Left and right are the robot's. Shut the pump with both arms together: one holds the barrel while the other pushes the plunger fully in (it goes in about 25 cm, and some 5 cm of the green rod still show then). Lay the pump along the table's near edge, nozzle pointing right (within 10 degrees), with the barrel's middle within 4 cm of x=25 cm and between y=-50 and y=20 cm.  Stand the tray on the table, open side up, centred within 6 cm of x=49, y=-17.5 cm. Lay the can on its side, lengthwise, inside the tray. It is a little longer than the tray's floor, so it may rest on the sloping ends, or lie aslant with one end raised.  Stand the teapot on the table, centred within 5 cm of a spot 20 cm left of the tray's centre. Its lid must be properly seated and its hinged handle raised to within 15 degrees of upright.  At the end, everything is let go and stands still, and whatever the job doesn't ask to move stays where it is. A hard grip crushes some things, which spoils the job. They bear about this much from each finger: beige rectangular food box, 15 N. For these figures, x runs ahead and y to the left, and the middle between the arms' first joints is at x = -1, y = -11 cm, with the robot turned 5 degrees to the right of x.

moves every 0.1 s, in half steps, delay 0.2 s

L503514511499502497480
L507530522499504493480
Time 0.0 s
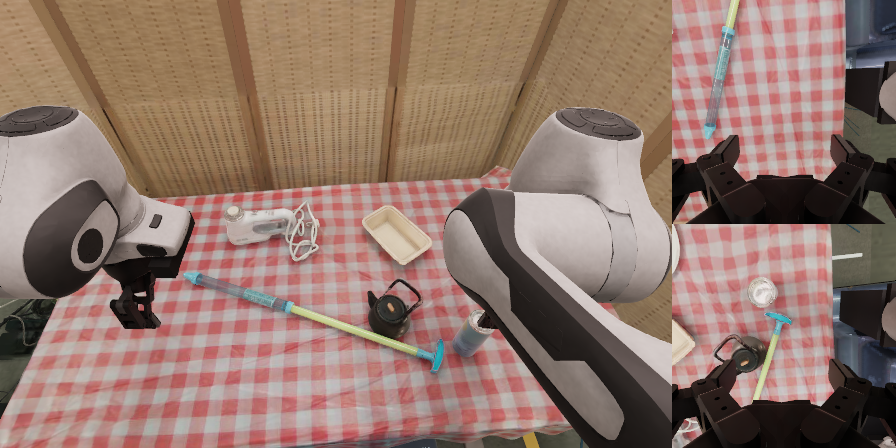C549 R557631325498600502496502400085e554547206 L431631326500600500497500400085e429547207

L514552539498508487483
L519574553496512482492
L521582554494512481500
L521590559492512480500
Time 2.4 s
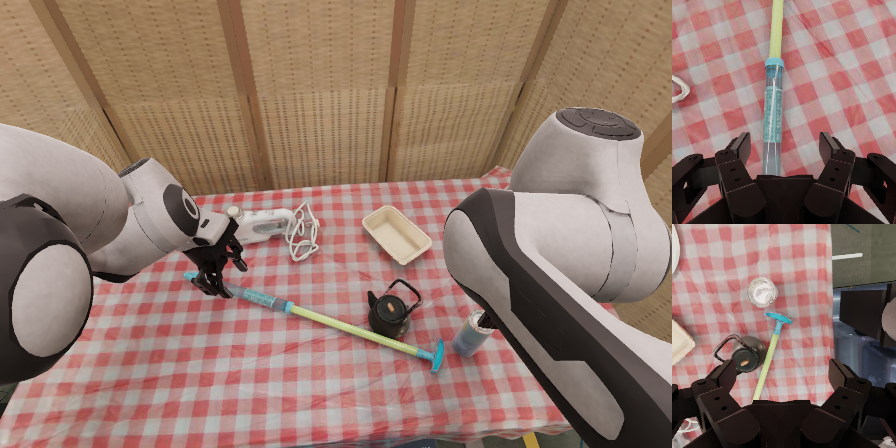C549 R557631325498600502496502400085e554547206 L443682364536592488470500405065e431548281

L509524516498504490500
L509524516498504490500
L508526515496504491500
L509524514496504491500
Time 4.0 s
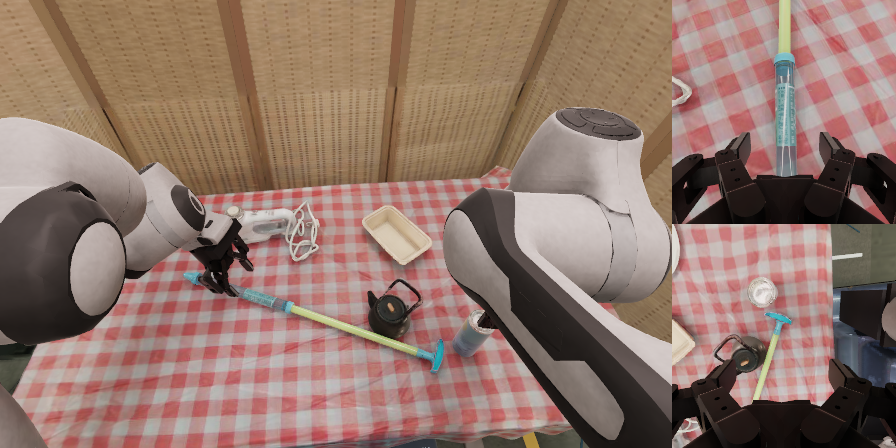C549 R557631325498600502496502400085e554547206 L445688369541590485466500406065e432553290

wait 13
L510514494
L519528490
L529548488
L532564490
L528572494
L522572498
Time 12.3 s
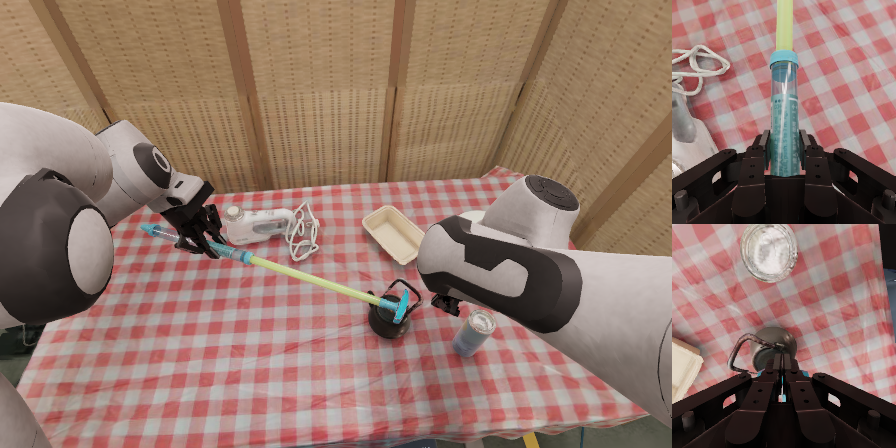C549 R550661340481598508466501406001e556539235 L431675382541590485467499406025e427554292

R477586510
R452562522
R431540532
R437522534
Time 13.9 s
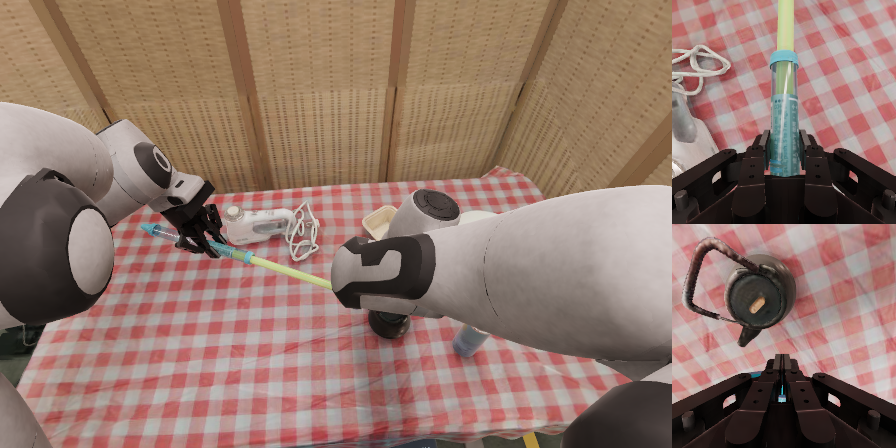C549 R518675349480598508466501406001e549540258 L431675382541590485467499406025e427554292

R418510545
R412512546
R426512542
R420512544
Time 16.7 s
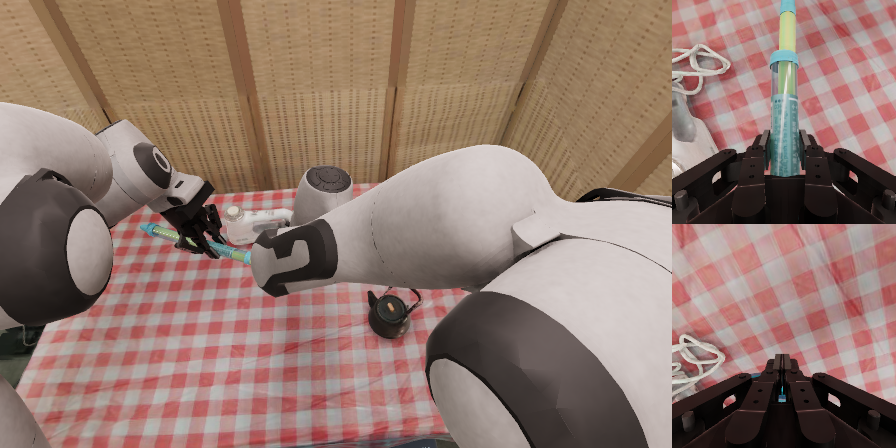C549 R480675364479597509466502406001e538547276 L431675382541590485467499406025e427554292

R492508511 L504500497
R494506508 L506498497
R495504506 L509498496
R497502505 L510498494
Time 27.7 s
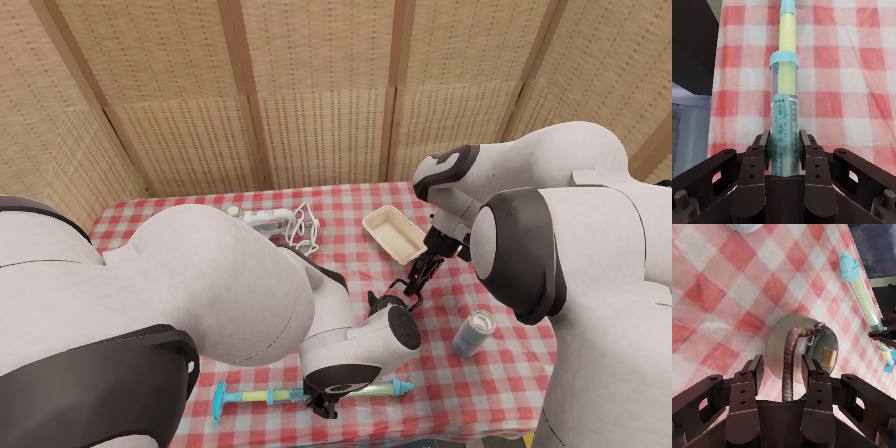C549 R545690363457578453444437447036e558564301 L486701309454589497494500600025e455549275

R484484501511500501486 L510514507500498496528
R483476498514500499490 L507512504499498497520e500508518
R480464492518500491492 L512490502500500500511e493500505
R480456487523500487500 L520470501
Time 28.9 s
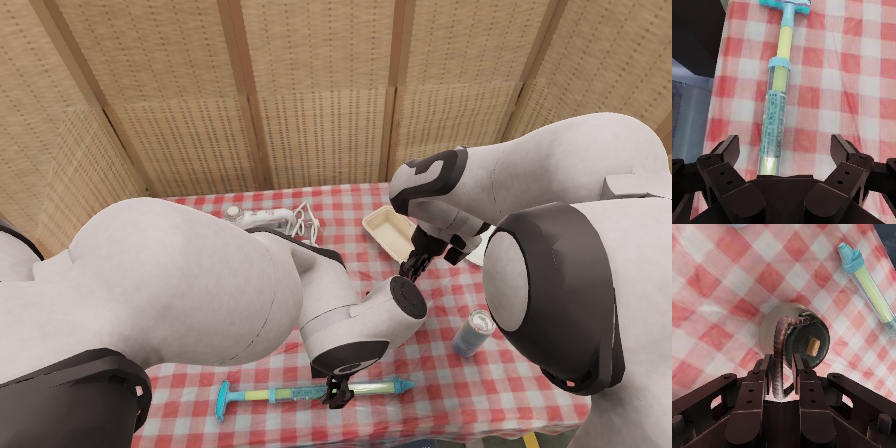C549 R540682362472592472435461435020e553550285 L490689315460592496481496598085e449545269

R481476467516500482500 L396444495505472491500
R479478466516502482500 L400444497506470489500
R479480466518502482500 L402446498507470488500
R480482469517502484500 L407450496507472488500
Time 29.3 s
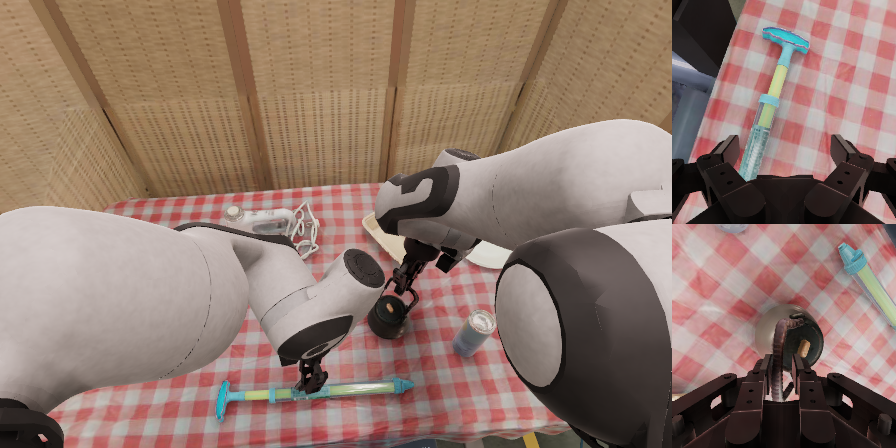C549 R537679359481596481432473432020e551546277 L476683318463593492465494593085e442541260

R480486469517502484500 L407450496509472487500
R480486469517502484500 L407452496509470487500
R482488470516502486500 L412454495509472487500
R483490473514502487500 L412454496507470486500
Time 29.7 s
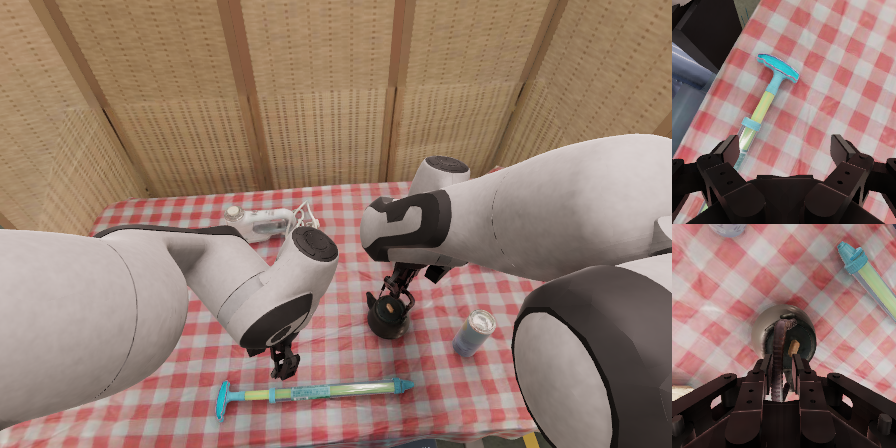C549 R534678355490599489430485430020e550543269 L464676321468594490449492586085e437539250

R485492476512502490500 L412454496507470486500e453502414
R490494481509502491500 L415456494507472486500e454504419
R492496485508502493500 L415456494507472486500
R495496488505500494500 L416456492507472488500
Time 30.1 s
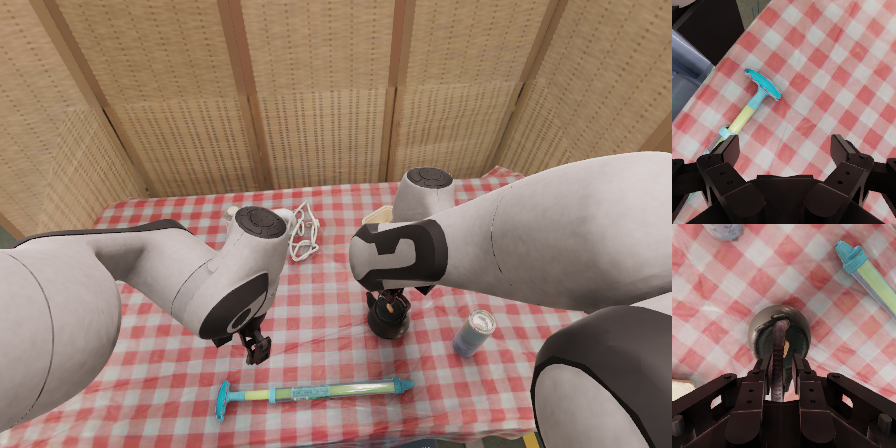C549 R532677352496600496430495429020e550542264 L451671325474596490434490575085e432539242

R496496491505500496500 L420456489508474489500
R497496494 L417456490507472490500
R498496495 L413454488506472489500e463512429
R499496497 L419456487506472489500e462512435
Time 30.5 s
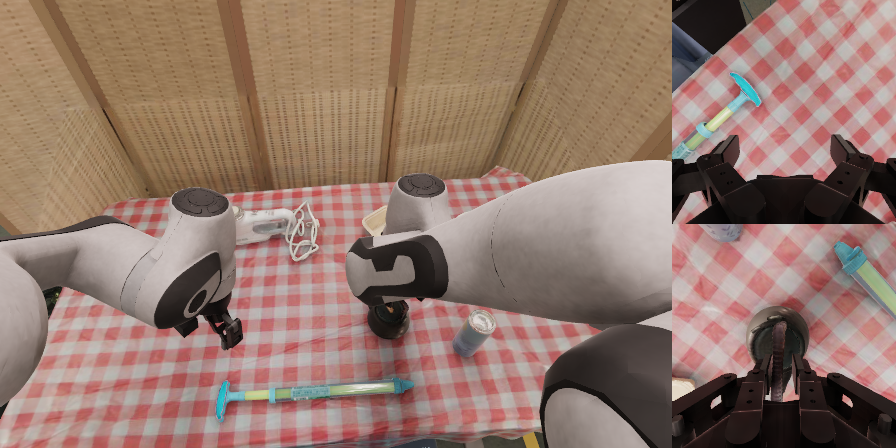C549 R531677351499600499430499429020e550541262 L439665328481598491422491562085e427539236

R499496497503502499480 L418456488506472489500
R501496498503502499480 L421454492506470489500
R501496498501502498483 L427454493505470491500
R503486499500500500490 L425452497505470491500
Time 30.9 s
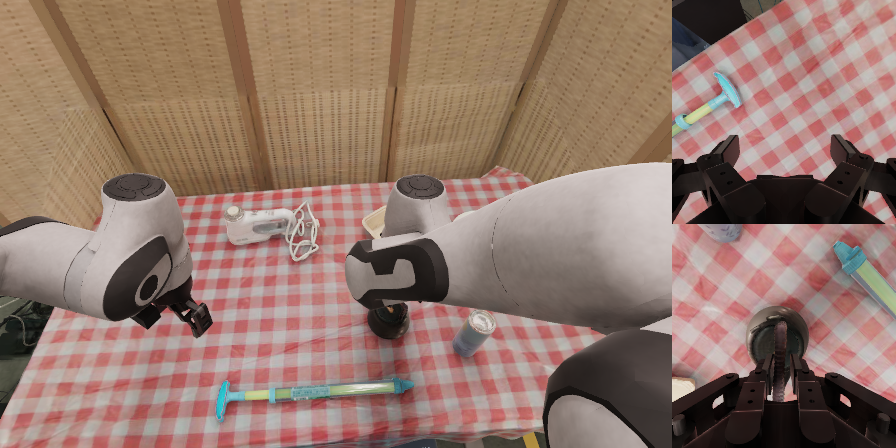C549 R530677351500600500430500429013e550541262 L425660330488599493413493548085e423540231

R502474501500500500490 L422452497505468491500e476512460
R504466502500500500490 L427454498505468491500e474512464
R504452502 L434456497505472491500
R504446500 L448460495505476491500
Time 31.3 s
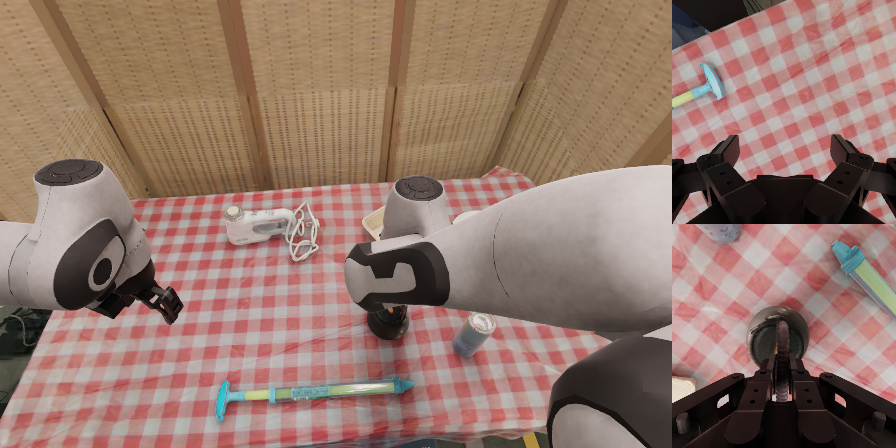C549 R530676350500600501429500429010e550541260 L412655333493600496406494533085e421541227

R504444500 L461466493502480492500
R504448500 L469470490501482494500
R504456502 L479476489501486494500e484508475
R505460503 L486480488498490495500e483508477
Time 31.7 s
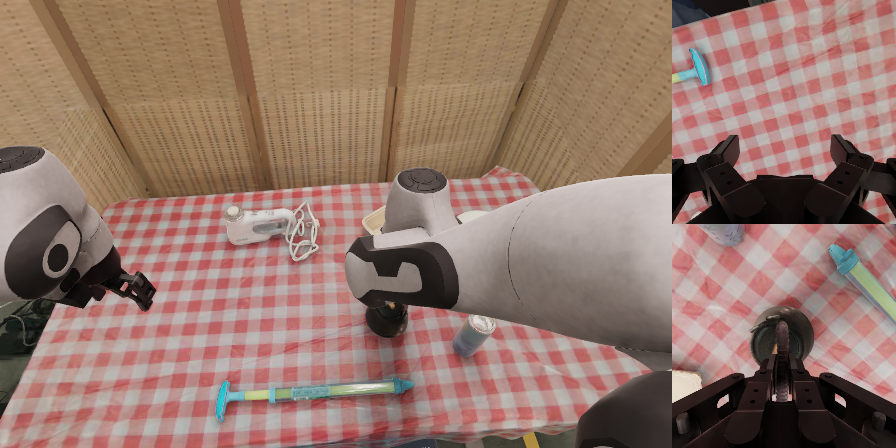C549 R530671350500600501429501429010e551540256 L402650335496600499402497520085e419541226

R504464505 L492482485498494495500
R504464505 L499482486498496495500
R503464506 L500482487498496495500
R503462508 L501484485498496495500
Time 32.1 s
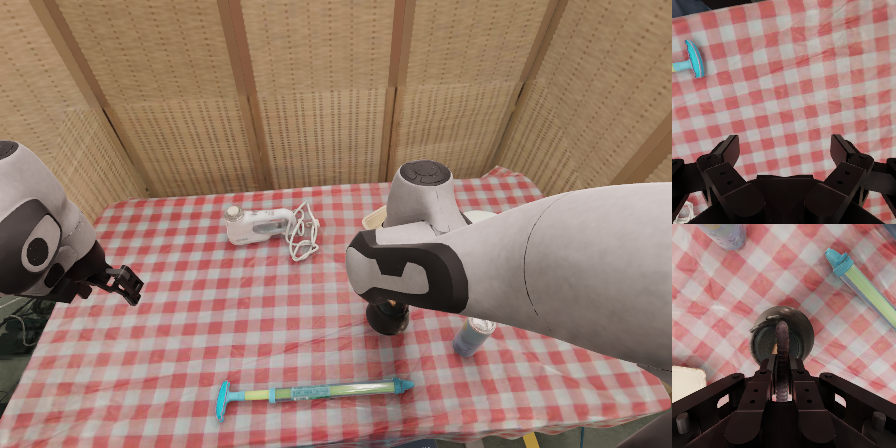C549 R530667350500600502429501429010e552539253 L398649336497600500401497514085e417541226

R504462509 L501484485498496495500
R503466511 L506486485
R503472511 L508488484e484510475
R503478511 L511490483e484510475
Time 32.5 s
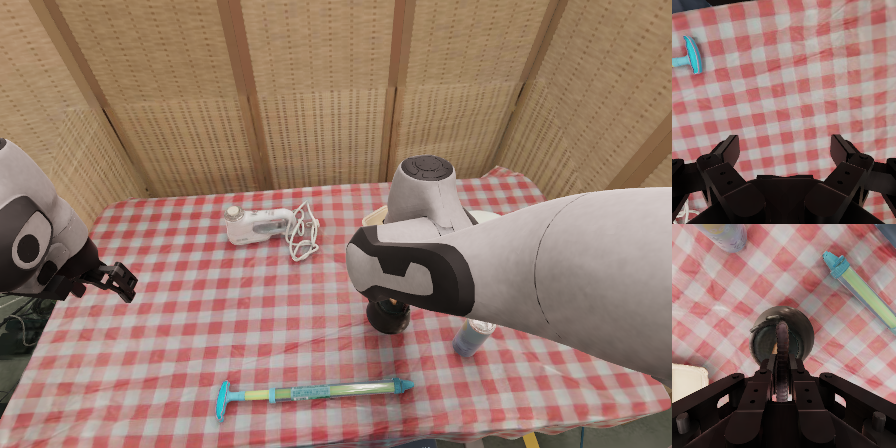C549 R530664349500600502429501429010e553539251 L396647336498600501401498511085e417542226

R503482511 L514490482
R503482511 L516490482
R503484511 L516488482
R500490509 L513490484
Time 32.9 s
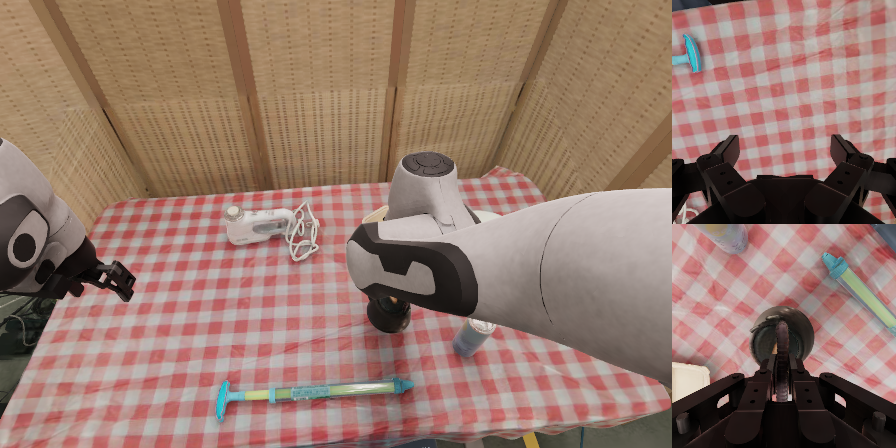C549 R530663349500600501429501429010e553539250 L395647336499600501401498510085e415542225

R500496504 L510492489
L506498492
R499504497 L505502496
R501504498 L502506496
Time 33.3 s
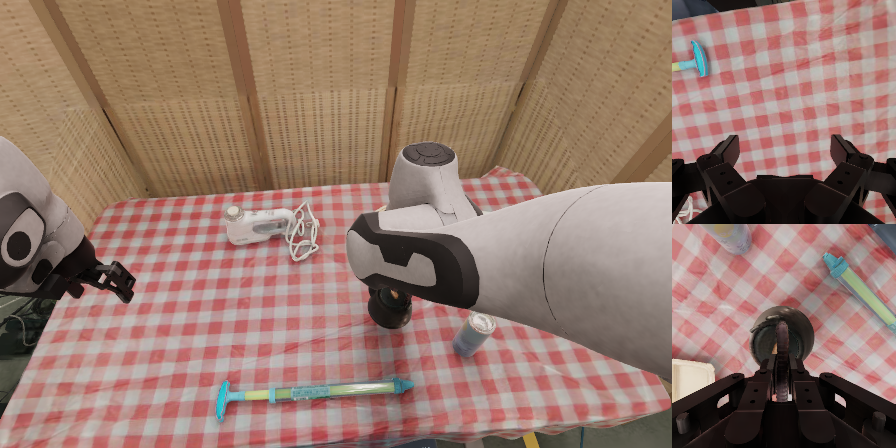C549 R531661351500600501429500429010e553539250 L397645335500600500401500511085e415542223

R500504500 L501506498
R500504500 L500506500
R500504500
R500504500
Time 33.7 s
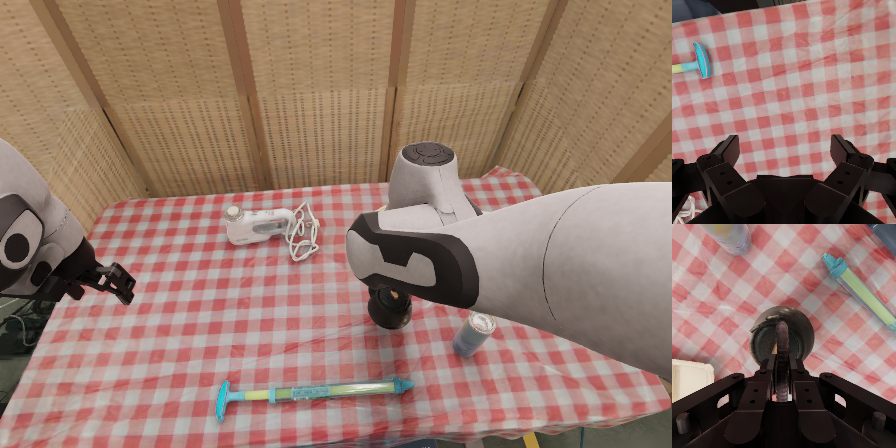C549 R531661350500600500429500429010e553539250 L397646334500600500401500511085e414543222

R500504500 L498500504
L498500504
L498500504
L498500504
L498500504
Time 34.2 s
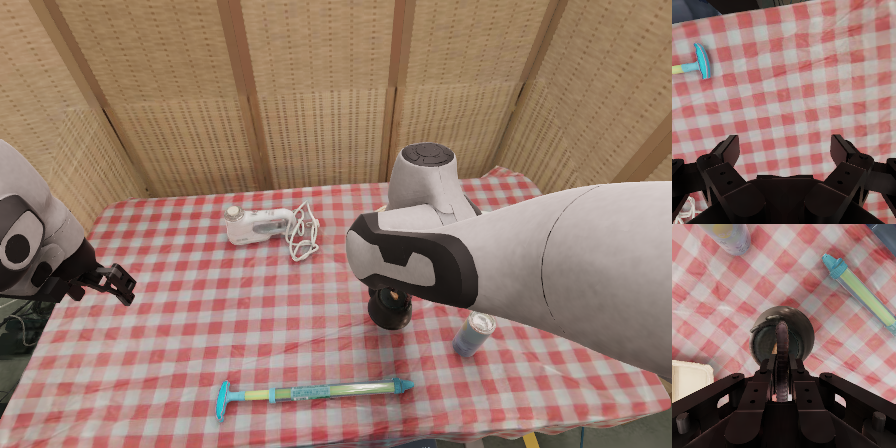C549 R531661350500600500429500429010e553539250 L397646334500600499401501511085e414543222

L498500504
L498500504
L498500504
hold
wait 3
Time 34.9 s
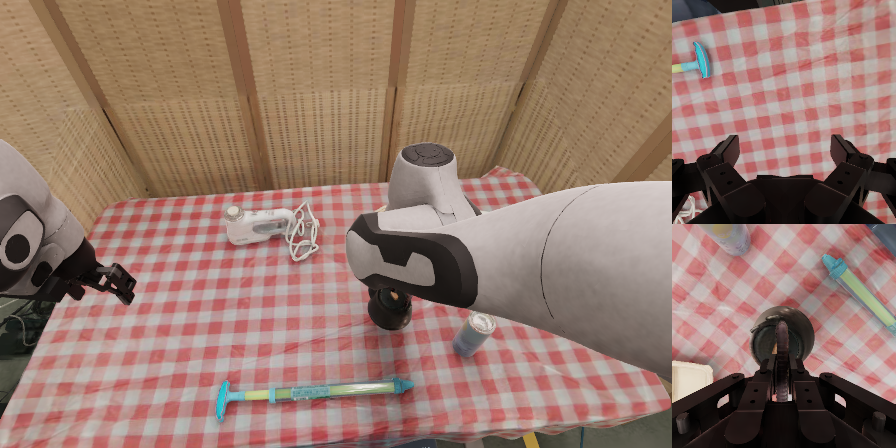C549 R531661350500600500429500429010e553539250 L397646334500600500401500511085e414543222

R478500507
R456502511
R429502515
R407504521
R405504522
R399506524498506504490
R398508526496506503490
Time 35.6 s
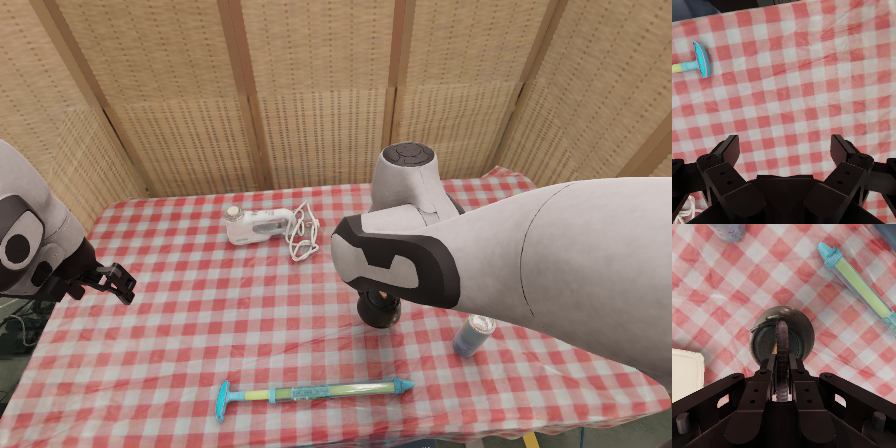C549 R523661351501600501431501428010e551539252 L397646334500600500401500511085e414543222

R406506525496506503490
R401506525496506503490
R398506523496506503490
R404506519496508503490
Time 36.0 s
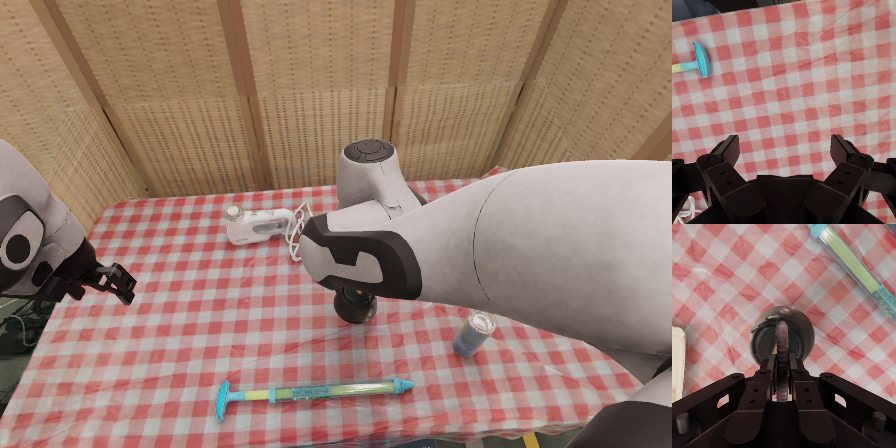C549 R511662354500600501431501427010e548540257 L397646334500600500401500511085e414543222

R401506520495508502490
R398504521496506500490
R407504519494506499490
R404504519494506499490
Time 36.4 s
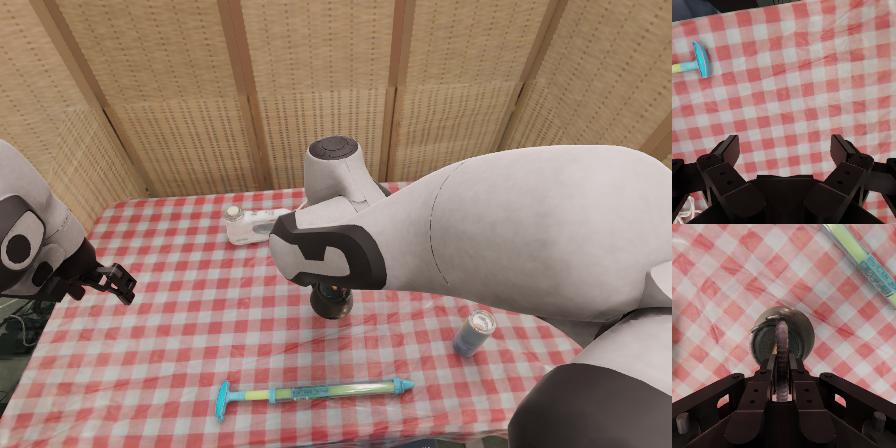C549 R496662357499600502431501428010e544542264 L397646334500600500401500511085e414543223

R404504519495506497490
R413504520495506497490
R408504520495504497490
R406504520495504497490
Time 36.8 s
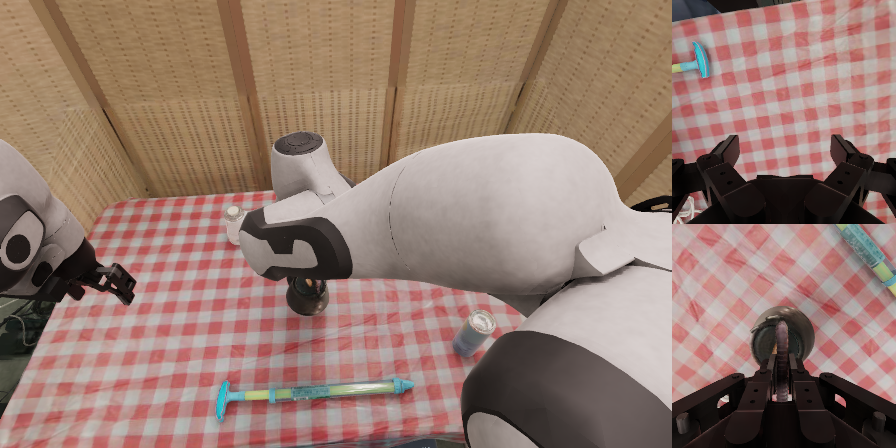C549 R485663359498600501431499428010e541544269 L397646334500600500401500511085e414543223

R410504520496504495490
R407506521496506495490
R403506521496506495490
R408506520496506495490
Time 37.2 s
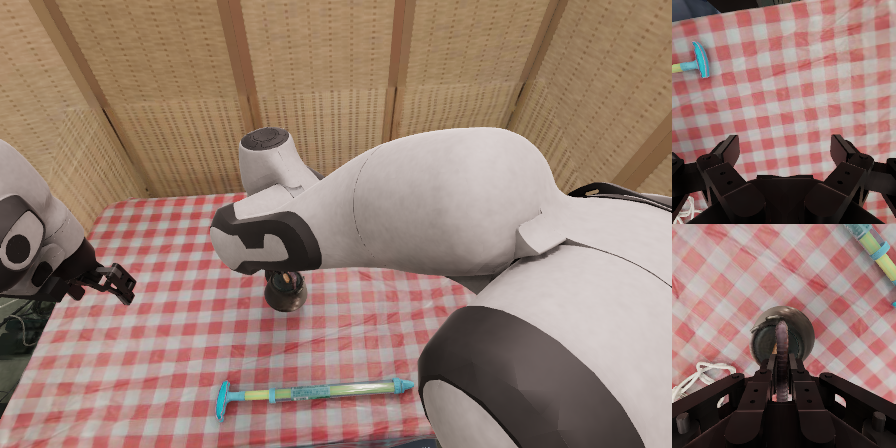C549 R470663362497600501431498428010e535548276 L397646334500600500401500511085e415543223

R410516520496504495490
R411524519496504495490
R433544515496506495490
R453560512496506495490
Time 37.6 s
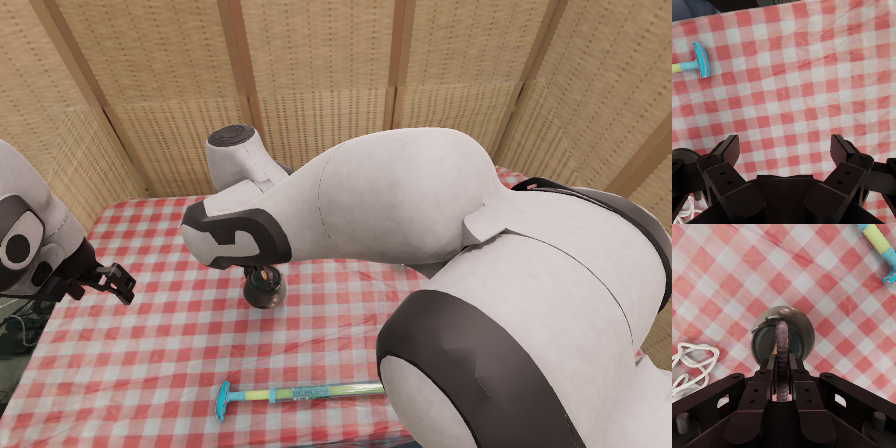C549 R459664364497600501431498428010e531552281 L397646334500600500401500511085e415543223

R476560508496506495490
R486550506497504496490
R486536504
R485524503
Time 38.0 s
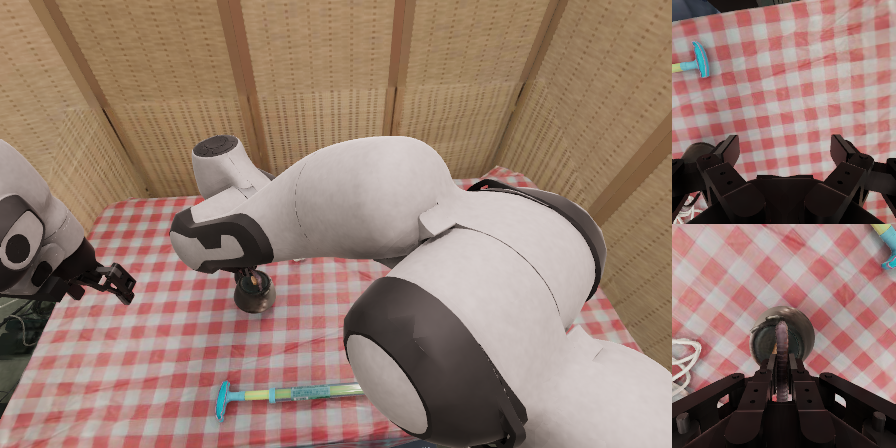C549 R452672366498600498431497428010e526558287 L397646334500600500401500511085e415543223

R481514497
R477508492504504497490
R473506488504504497490
R472506485504506497490
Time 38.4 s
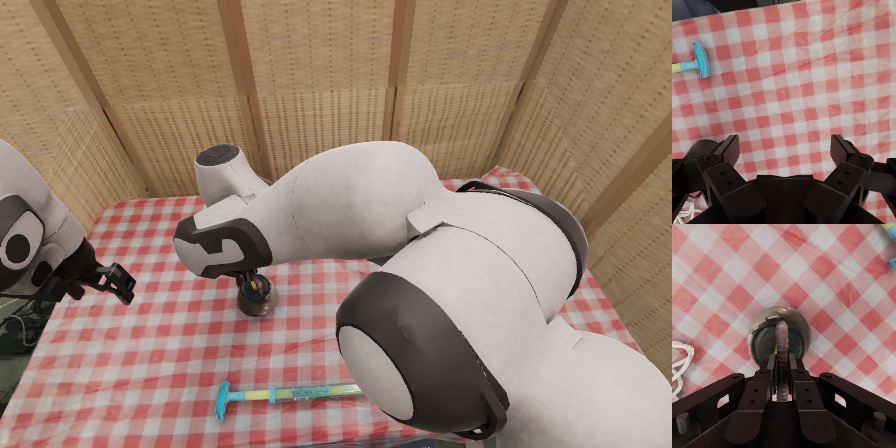C549 R451676366498600498431497428010e524560288 L397646334500600500401500511085e415543223

R477506488
R483504493
R490504497
R493504501
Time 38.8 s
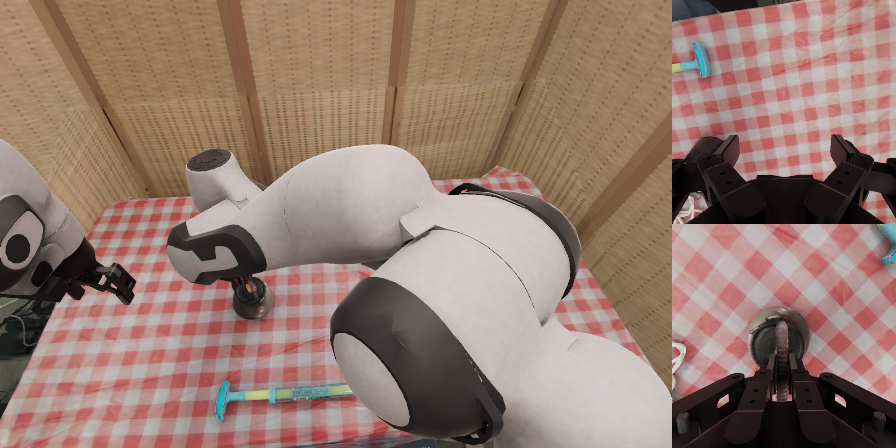C549 R449676364498600498431497428010e523560288 L397646334500600500401500511085e415543223

R495504502501504498532
R495504502501504498532
R493504501501504498531
R496506500501502498523
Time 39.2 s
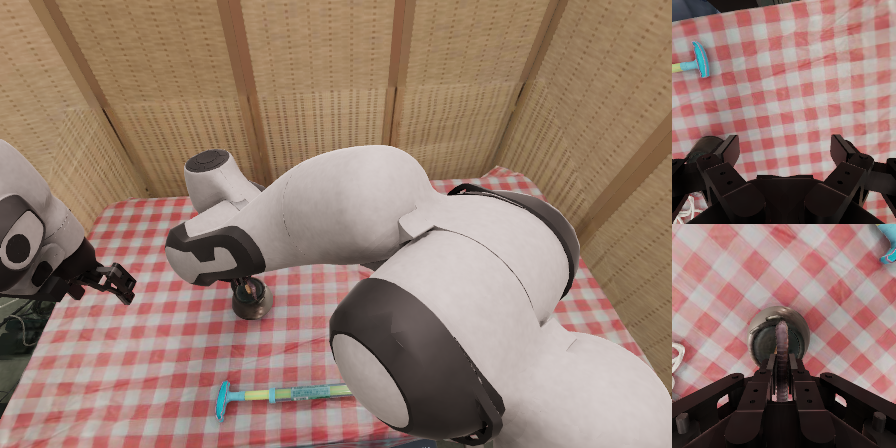C549 R448676363498600498430498429015e523560288 L397646334500600500401500511085e415543223

R499510497499500497514
R501510498498500499506
R503508499
R502504501
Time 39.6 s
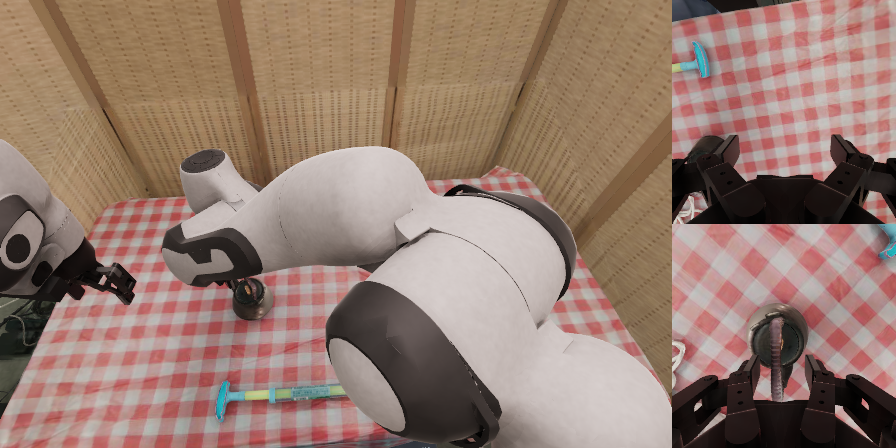C549 R447676363499600499429499429042e522560287 L397646334500600500401500511085e415543223

hold
hold
hold
hold
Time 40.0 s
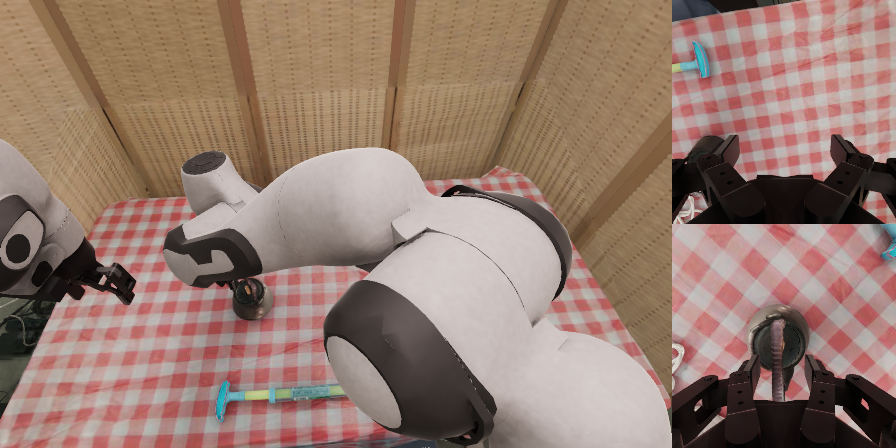C549 R447677364499600499429499430042e522560288 L397646334500600500401500511085e415543223

hold
R501478498
R502456496
R502416496500500500540
R505380491498500499540
R508348489498500499530
R512330486497500501522
R522328489496496500513
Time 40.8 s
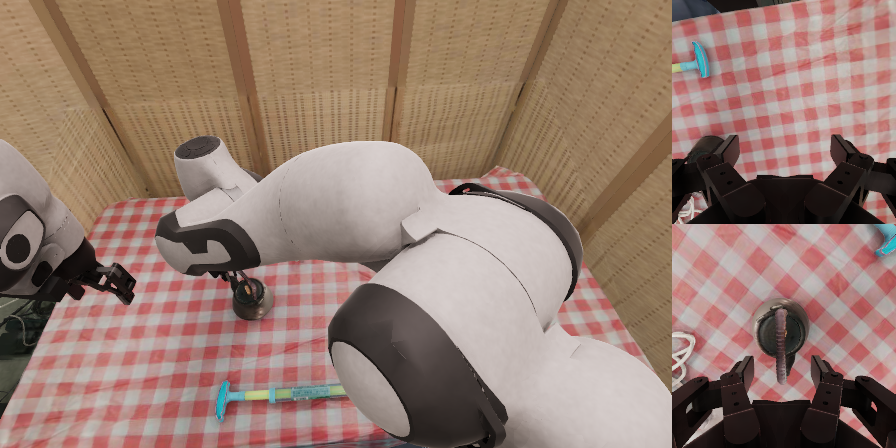C549 R447667366499600500429500430057e523558286 L397646334500600500401500511085e415543223

R530332491495492502505
R559360508495478502500
R586388525495466502500
R600432533495460502500
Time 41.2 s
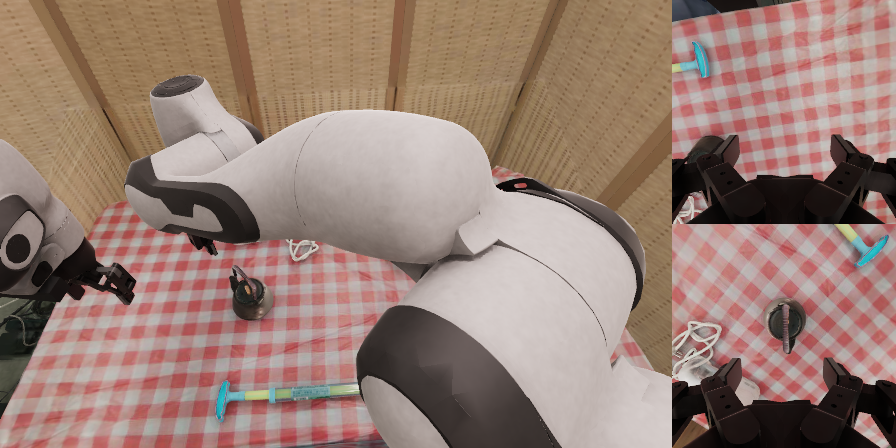C549 R449642367500600501430501429075e528552280 L397646334500600500401500511085e415543223

R604464534493458501500
R592486528493460501500
R585496522493458501500
R585498520495458502500
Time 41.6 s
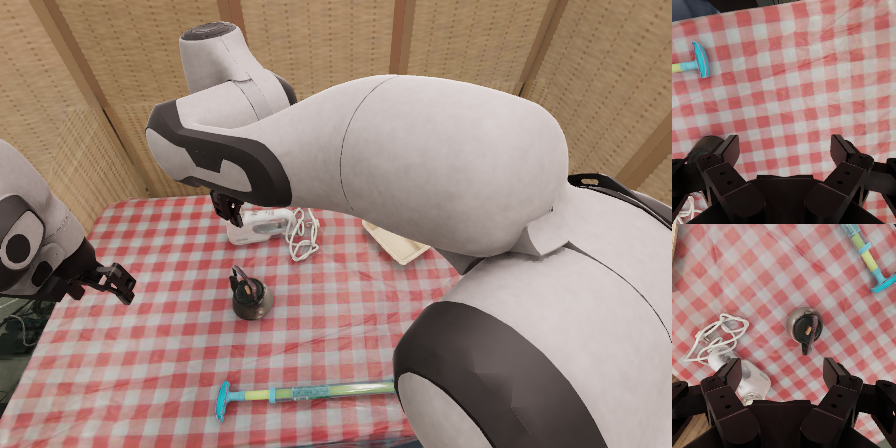C549 R462631374500600502444501417075e533550278 L397646334500600500401500511085e415543223

R581496518495460502500
R586496518495460502500
R588496517496458503500
R585496515496460503500
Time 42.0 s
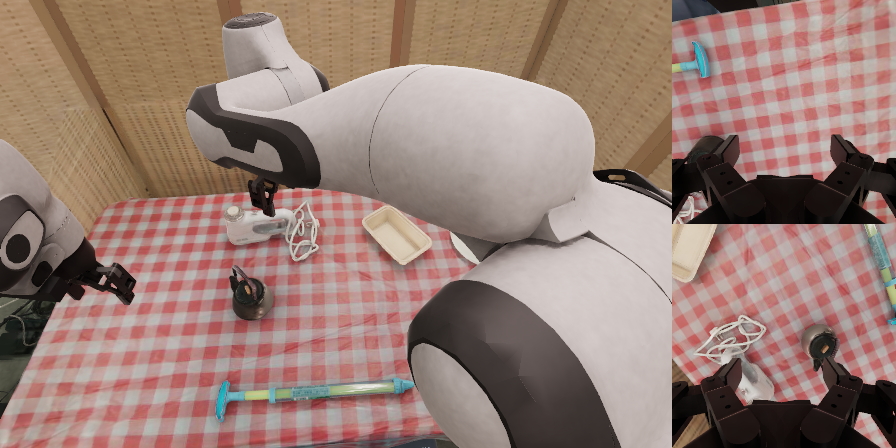C549 R474631381501600501461501408075e536549279 L397646334500600500401500511085e415543223

R586496513496460503500
R587494514496458503500
R584494512495460504500
R585494515495460504500
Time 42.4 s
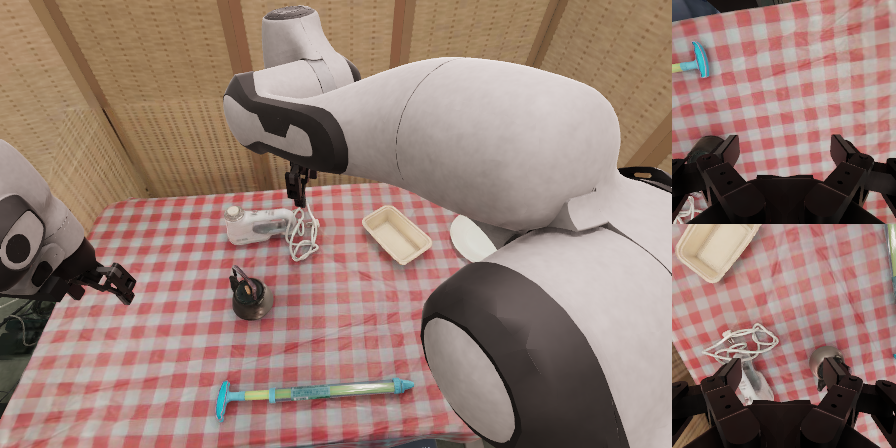C549 R487631388501600501479501402075e539549280 L397646334500600500401500511085e415543223

R586494518495458504500
R579494517496460503500
R579494521496460503500
R577494525496458503500
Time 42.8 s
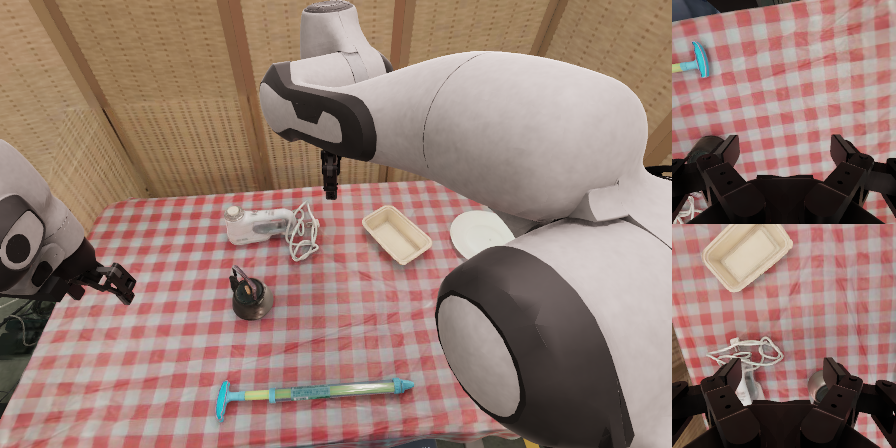C549 R498631392501600501496501400075e542549281 L397646334500600500401500511085e415543223

R574494527496460503500
R576496531495460504500
R579498535495458504500
R576500536495460504500
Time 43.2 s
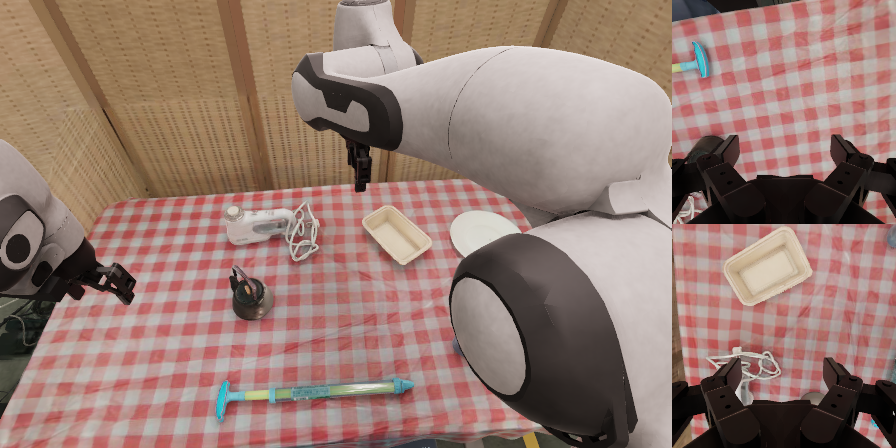C549 R513630398502600501517501402075e545550283 L397646334500600500401500511085e415543223

R575508537495460504500
R575514537495460504500
R571518537496460503500
R562540533496464503500
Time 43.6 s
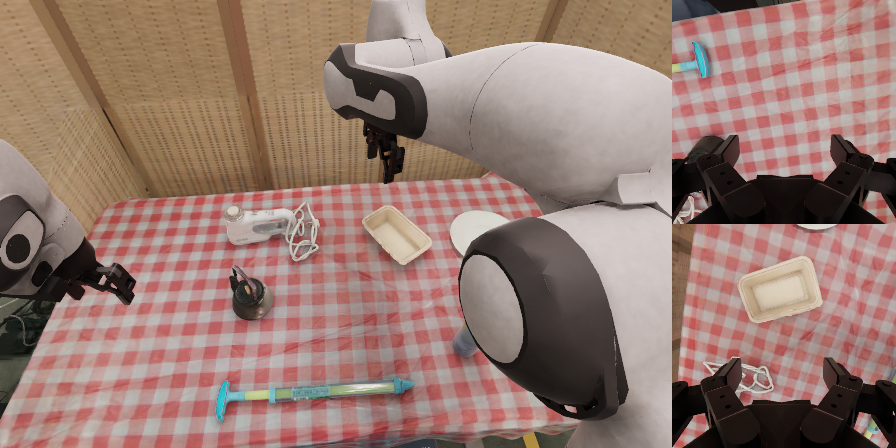C549 R525631404502600502536501407075e548551286 L397646334500600500401500511085e415543223

R554558531496470503500
R548572530498472504500
R530558525500480504500
R519566519501486503500
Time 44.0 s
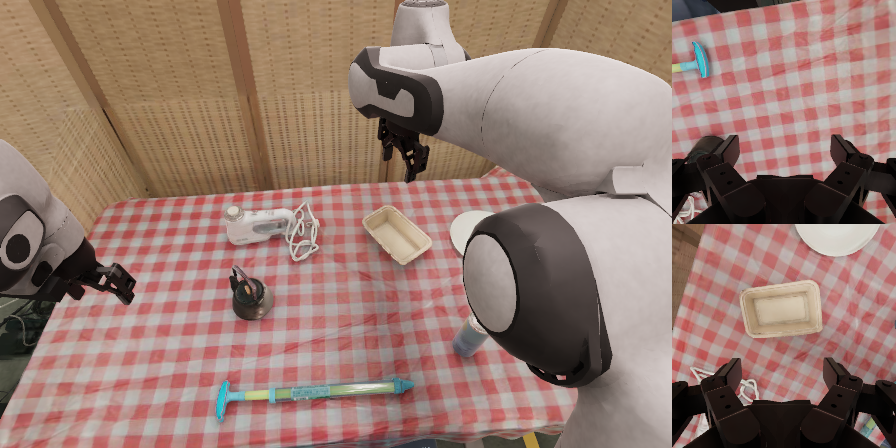C549 R536636408501600500550499414075e551554290 L397646334500600500401500511085e415543223

R510572512501490503500
R505584507501492503500
R505570503501494503500
R508576497
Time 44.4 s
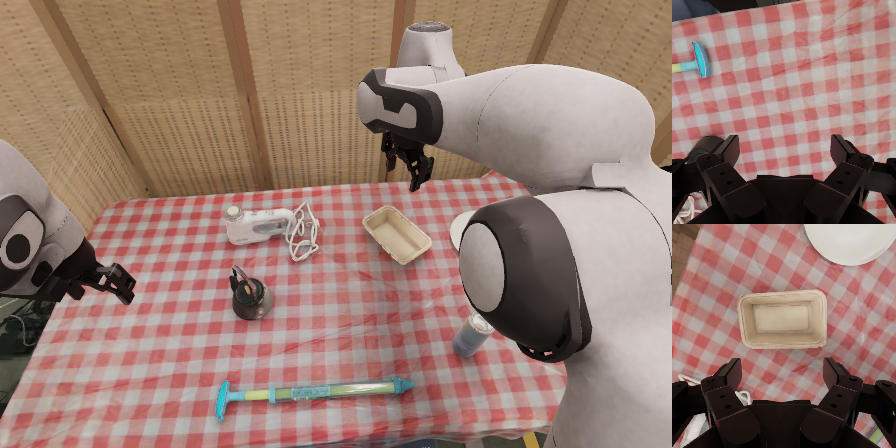C549 R539647411501600499555499417075e552557295 L397646334500600500401500511085e415543223

R509580496
R509588496
R508572493
R510572494
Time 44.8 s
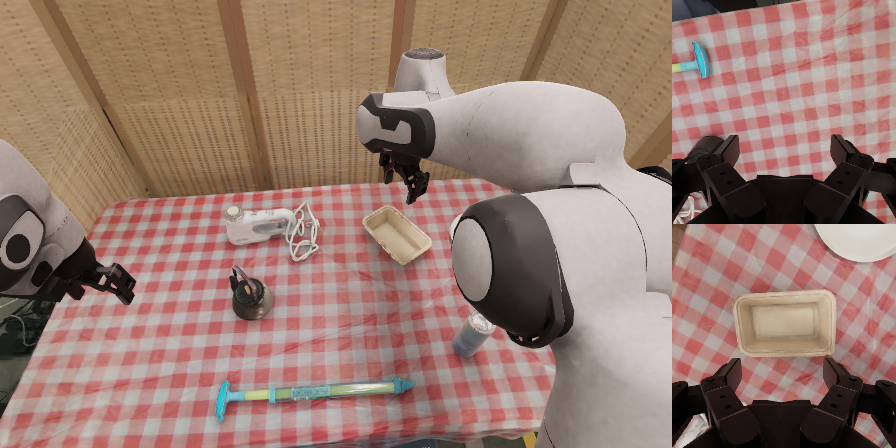C549 R539659412500600499556499417075e552561298 L397646334500600500401500511085e415543223

R509564496
R509560496
R509554496
R510546494
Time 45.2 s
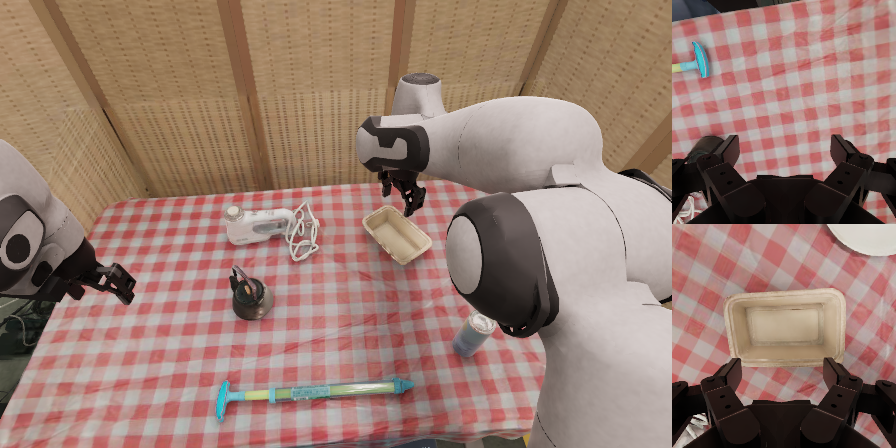C549 R539670412500600499555499417075e552564302 L397646334500600500401500511085e415543223

R510532494
R510526494
R510522494
R510520494
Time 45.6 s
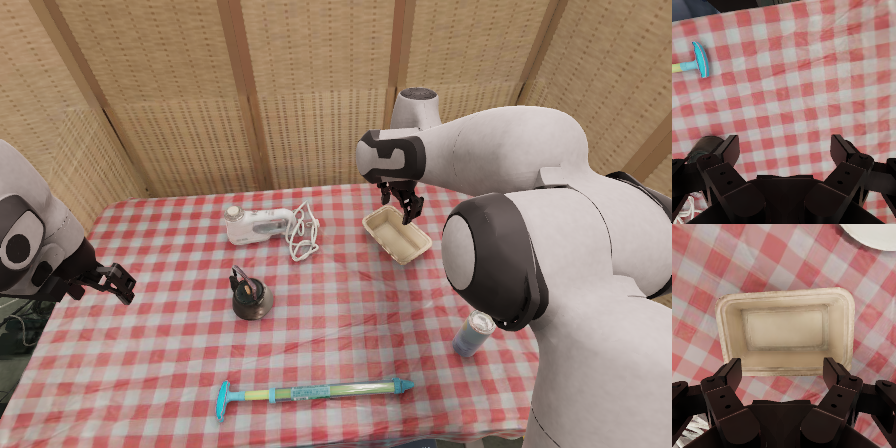C549 R539676412500600499555499417075e552566304 L397646334500600500401500511085e415543223

R510522494
R510522494
R510524494
R510518494
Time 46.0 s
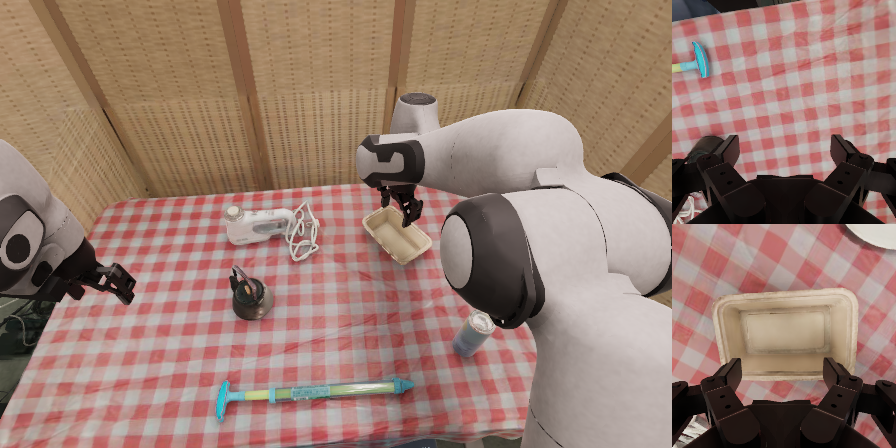C549 R539679412500600499555499417075e552567305 L397646334500600500401500511085e415543223

R507512495
R507506495
R507502495
R507502495
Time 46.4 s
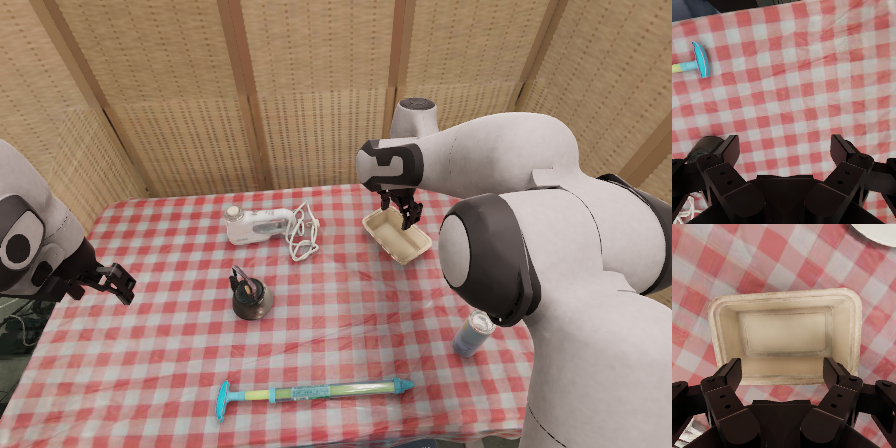C549 R539681412500600499555499417075e552568305 L397646334500600500401500511085e415543223

R507502495
R508502493
R506500492
R504498493
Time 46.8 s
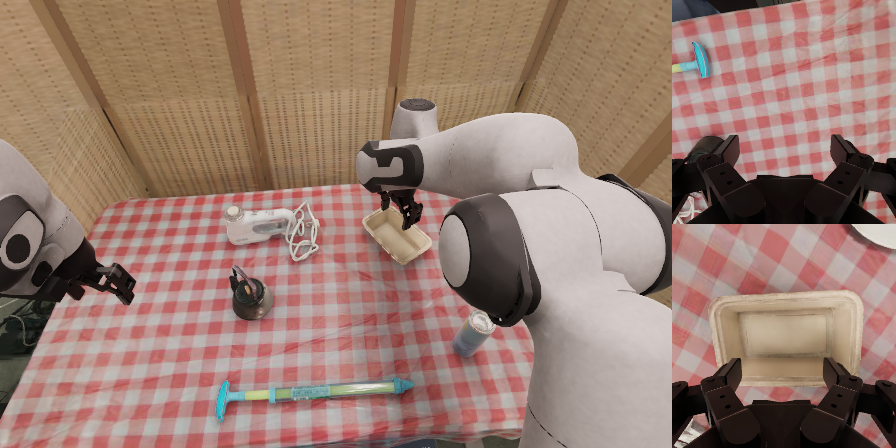C549 R540682412500600499556500417075e552568305 L397646334500600500401500511085e415543223

R501494494
R498492495
R497492496
R497494496
